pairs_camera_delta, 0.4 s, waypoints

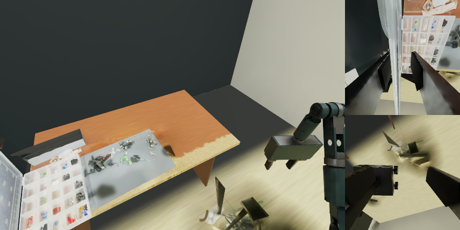R 424 202 658, 1 76 65, 100 -2 1, 80. L -603 171 534, -4 77 64, 85 -31 43, 27. Base. Camera 725, 0 -75 -66

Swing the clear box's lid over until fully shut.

R: position x=+1 y=+0 z=+0 rotation rx=+0.0 ry=-0.1 rz=+0.0 | L: position x=+21 y=-8 z=+10 rotation rx=-1.7 ry=-1.0 rz=+2.5 grip=-1 | base forward=+0 left=+0 turn_left=+0.0
